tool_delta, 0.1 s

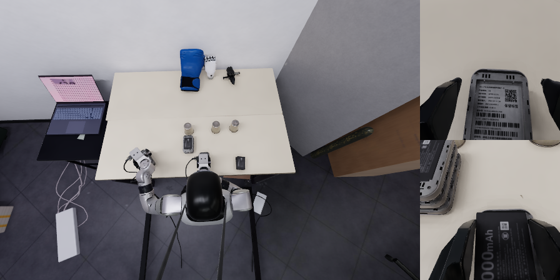R -44 970 261, -7 53 84, 100 2 6, 48. L -404 923 259, -54 59 61, 75 0 66, 73. Camera 1006, 0 94 35, 100 0 0

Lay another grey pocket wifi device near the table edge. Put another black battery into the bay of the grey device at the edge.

R494505498499500500489 L500500500500500500499
